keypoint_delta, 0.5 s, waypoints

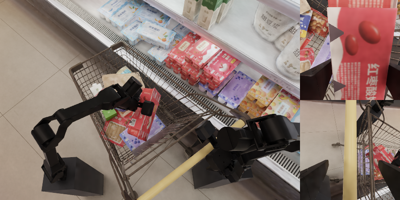R 168 696 138, -56 82 -9, -56 -30 77, 80. L -34 917 402, 47 87 16, 84 -39 -39, 63. Camera 1206, 0 90 44, 100 0 0

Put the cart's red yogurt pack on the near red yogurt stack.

R500500500503501497498498504 L477442492525425573611427519
